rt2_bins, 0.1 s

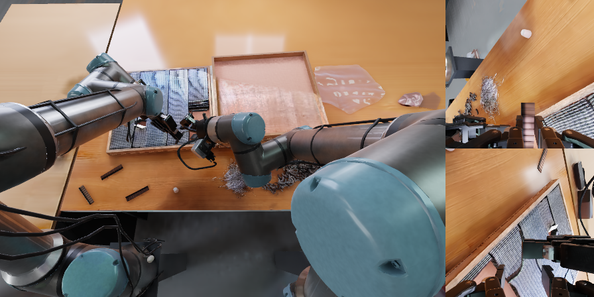R 423 146 108, 37 60 -71, 37 60 71, 48. L 419 188 92, -38 -60 -70, 37 60 -71, 18. Camera 48 24 787, 42 1 -91, -1 -100 -2

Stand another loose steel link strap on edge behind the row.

0 129 129 127 128 128 128 116 127 127 129 128 128 128 255
